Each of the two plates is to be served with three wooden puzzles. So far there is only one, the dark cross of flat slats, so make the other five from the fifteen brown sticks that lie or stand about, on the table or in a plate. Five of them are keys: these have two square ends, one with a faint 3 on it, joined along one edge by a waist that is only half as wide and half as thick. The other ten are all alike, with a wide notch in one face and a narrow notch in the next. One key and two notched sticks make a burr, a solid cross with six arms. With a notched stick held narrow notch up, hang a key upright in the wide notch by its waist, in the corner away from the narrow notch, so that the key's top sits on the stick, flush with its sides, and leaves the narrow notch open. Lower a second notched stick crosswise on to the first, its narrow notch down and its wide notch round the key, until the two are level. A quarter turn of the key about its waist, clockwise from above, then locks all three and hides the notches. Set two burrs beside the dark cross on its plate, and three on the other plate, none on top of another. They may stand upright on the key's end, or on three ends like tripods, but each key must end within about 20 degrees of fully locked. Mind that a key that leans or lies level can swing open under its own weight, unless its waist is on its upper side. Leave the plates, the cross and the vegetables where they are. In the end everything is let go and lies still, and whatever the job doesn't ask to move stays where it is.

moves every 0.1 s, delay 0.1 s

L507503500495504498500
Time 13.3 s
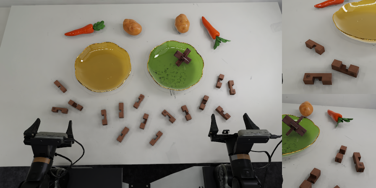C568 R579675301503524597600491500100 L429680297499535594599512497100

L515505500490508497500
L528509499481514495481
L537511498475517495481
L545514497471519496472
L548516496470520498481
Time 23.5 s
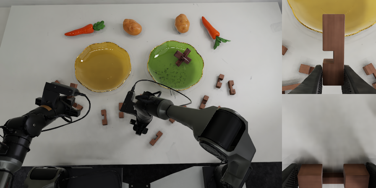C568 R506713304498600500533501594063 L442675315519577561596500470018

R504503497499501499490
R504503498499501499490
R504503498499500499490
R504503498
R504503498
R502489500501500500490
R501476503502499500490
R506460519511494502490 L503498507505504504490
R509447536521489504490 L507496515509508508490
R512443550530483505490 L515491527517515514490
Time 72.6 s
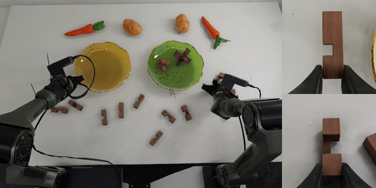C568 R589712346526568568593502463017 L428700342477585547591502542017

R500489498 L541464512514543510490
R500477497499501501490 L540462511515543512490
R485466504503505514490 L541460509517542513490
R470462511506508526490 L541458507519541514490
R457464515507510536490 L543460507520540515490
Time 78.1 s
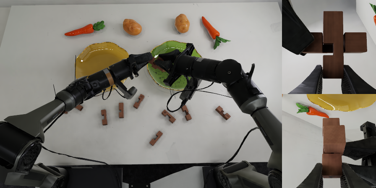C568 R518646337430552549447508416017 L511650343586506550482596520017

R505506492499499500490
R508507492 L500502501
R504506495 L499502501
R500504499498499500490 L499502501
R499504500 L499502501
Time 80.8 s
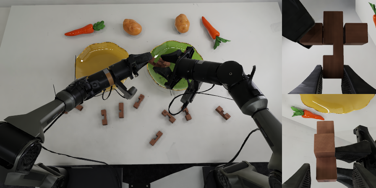C568 R518648335428553546448504414042 L511650343586506551482596519017

R509492497
R515488492
R519484486
R527482480502498497516
R532482477503497495516
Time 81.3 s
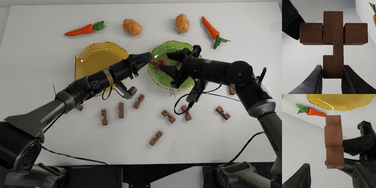C568 R523644334429551548447506415046 L511650343586506551482596519017

R532499486510489485524 L499502500501500501490
R529515496516482476516 L498504500502501503490
R525528504520475470523 L497509500504503506490
R524535509521473469516 L496513499506504508490
R523538509519470469509 L493518500508505511490
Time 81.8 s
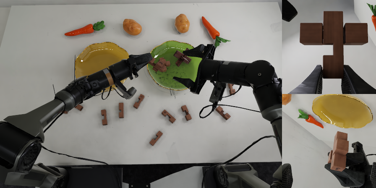C568 R535646332433560544468531410083 L511651343587508549479595522018

R523538508519469470500 L492521500509507513490
R524538506518467472500 L490524499510508515490
R525538505517466473500 L489525499510508516490
R526537503516464474500 L488526499509509516490
R526536502515463475500 L488526499509509516490
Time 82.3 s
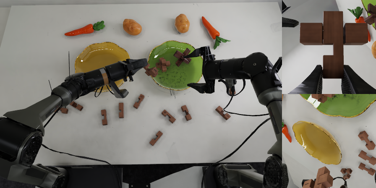C568 R546663336443575532530556423088 L506661343588521542462585538018

R527536500514461477500 L488524499508508514490
R527536498513460479500 L489522499507507513490
R528533497512459480500 L491517499505505509490
R529531497512459481500 L493513500503504507490
R531525500513459481500 L496508500502502504490
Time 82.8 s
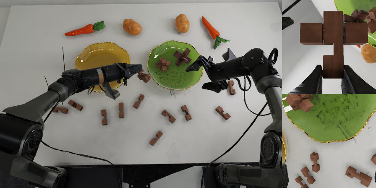C568 R555676336450584519574553458088 L502668343588531537453575548018

R533521503515459480500 L498504500
R534517506515458480500 L499502500
R536516507514458481500 L499502500
R537515507513458481500 L499502500
R537515505511457482500 L499502500
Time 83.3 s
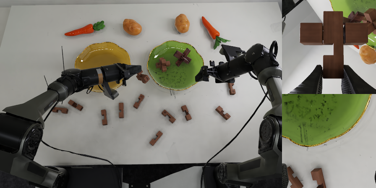C568 R568684339463592512592535517088 L502669343587533536452573549018

R538514504509457482500 L499502500
R538513504508456482500 L499502500
R539513504507456483500
R539512503505456483500
R540512502503456484500
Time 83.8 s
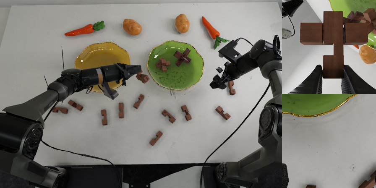C568 R583690342480598507565508575088 L502669343587533536452573549018

R541511502502455484500
R541512501501455484500
R541512501499455485500
R534521501498464488500
R526530501499473491500
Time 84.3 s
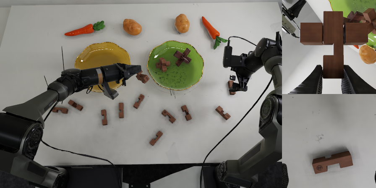C568 R598696342495600501510500599088 L502669343587533536452573549018

R516524501499485494500
R509514500500493496500
R504505498500497498500
R502503497
R502502497
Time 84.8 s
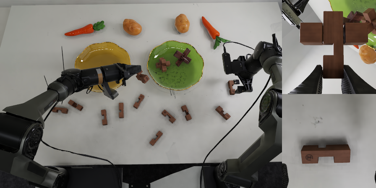C568 R602701343499600501498499600088 L502669343587533536452573549018

R502502497
R502501498
R502501499
hold
hold
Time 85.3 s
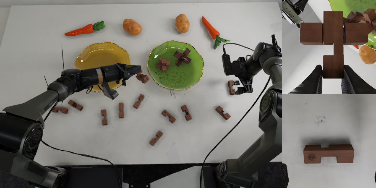C568 R602702343499600500498500600088 L502669343587533536452573549018

hold
hold
R498508499500500501490
R497516498500501502490
R496523498500502503495
R496526499499502504500
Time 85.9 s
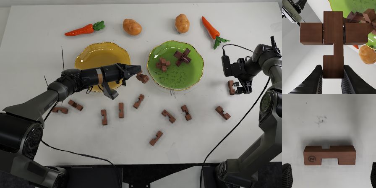C568 R602705342499600500497499600079 L502669343587533536452573549017

R496524500499502504500
R496520500
R496515501
R497511501
R497507501
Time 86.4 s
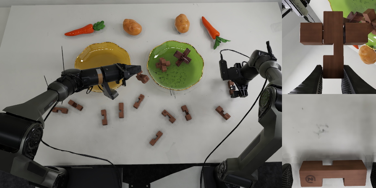C568 R602712342497600500499500600079 L502670343587533536452573549017

R497504500
R497503500500501501471
R497503500500501501471
R497503500500501501484
R497502500500501501490
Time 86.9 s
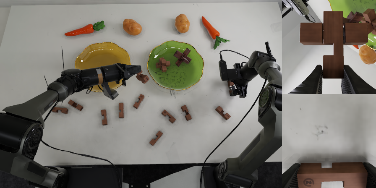C568 R602713342497600500499500600061 L502670343587533536452573549017

R497502500500501501490
R498502500500500501490
R498502500
R499502499
R498488499
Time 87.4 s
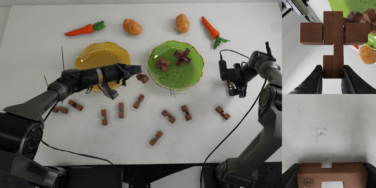C568 R601713342496600500499500600061 L502670343587533536452573549017

R497474499499500499490
R475459498500507504490
R455445500502513508490
R436444500503517512490
R427448497502519515490
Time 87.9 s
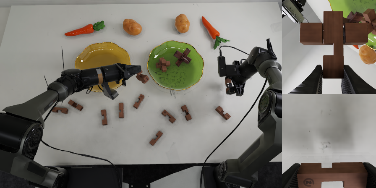C568 R593704341491600501509500600061 L502670343587533536452573549017

R424451494501519517490
R423454490500519518490
R423453493501517519490
R424452497503516519490
R425449498503514520490
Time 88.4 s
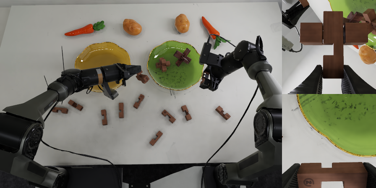C568 R562687340469595508534503594061 L502670343587533536452573549017

R426447496503514521490
R428444492502512522490
R429442489501512523490
R429446487500510523490
R428451486499509523490
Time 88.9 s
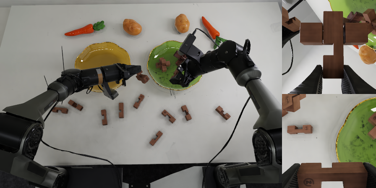C568 R529668336443581516550519585061 L502670343587533536452573549017

R441476492500506516490
R454498498501504510490
R474503501502502504490
R489502503
R497496502
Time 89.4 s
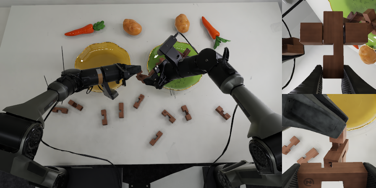C568 R511665334433572518552527581061 L502669343587533536452573549017

R498494501
R498494500
R498494500
R499494500
R499495501
R500495501
R500495501
R500496501
R500497500
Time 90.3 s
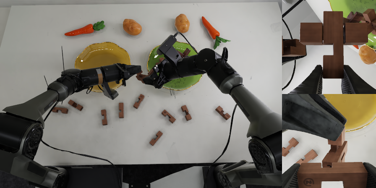C568 R511665334433572519552527581061 L502670343587533536452573549017

R500498499
hold
hold
hold
hold
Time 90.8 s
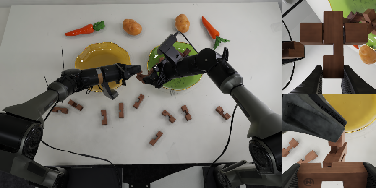C568 R511664334433572519552526581061 L502670343587533536452573549017

hold
R496502501501500501490
R493505502501500503490
R492507504
R493510505
R494514505
R494516505
R496514504
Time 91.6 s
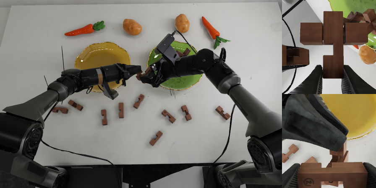C568 R508665336431569521551525582061 L502670343587533536452573549017

R497510502
R498508501
R499508501
R499508501
R499508501
R500507501
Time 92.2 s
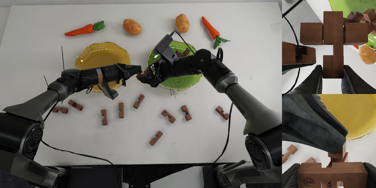C568 R507666336431569521551526582061 L502670343587533536452573549017

R500505500
R500503499
R500502499
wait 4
R500501496501501498490
R500501491503503496490
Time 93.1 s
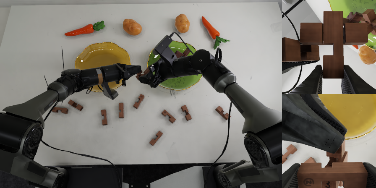C568 R507668336431570521552527581061 L501670343587533536452573549017

R500502489503504495490
R500500490504505495490 L501498500
R500498493504505496490 L501498500
R500498493503504497490 L500497501
R500499494504505496490 L500498501
